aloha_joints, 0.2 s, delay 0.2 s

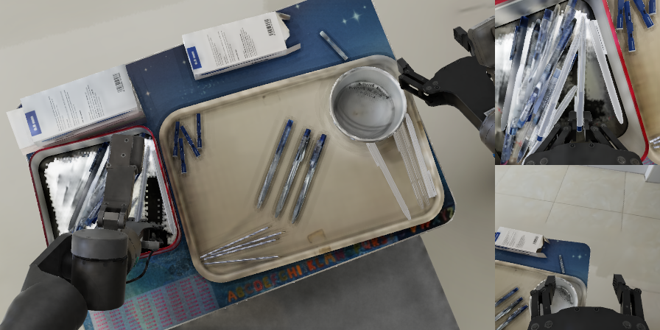R joints -35 9 2 -121 4 29 6, 366 -242 204, 82 8 -57, 11 -99 3, 72. L joints -42 45 98 -87 -86 27 28, 330 182 13, 23 -12 -96, -47 -88 0, 9. Camera 186 73 1151, 14 -6 -99, -38 -93 0
[-0.738, 0.783, 1.708, -1.523, -1.503, 0.468, 0.482, 0.12, -0.606, 0.161, 0.040, -2.105, 0.063, 0.510, 0.103, 1.00]

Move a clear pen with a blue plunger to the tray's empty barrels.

[-0.745, 0.811, 1.704, -1.576, -1.517, 0.482, 0.506, 0.00, -0.606, 0.161, 0.040, -2.105, 0.063, 0.510, 0.103, 1.00]
